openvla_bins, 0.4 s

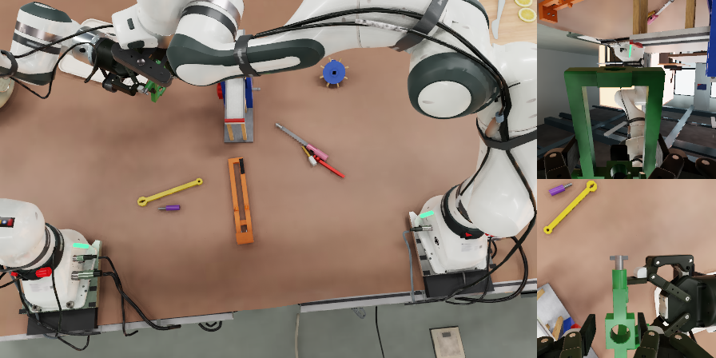R -250 -254 921, -26 21 94, -87 -48 -14, 48. L -261 -248 959, 91 40 -12, 42 -86 30, 76. Camera 1088, -1 -33 -94

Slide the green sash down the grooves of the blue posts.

128 128 129 128 128 128 135 128 128 128 128 128 128 103
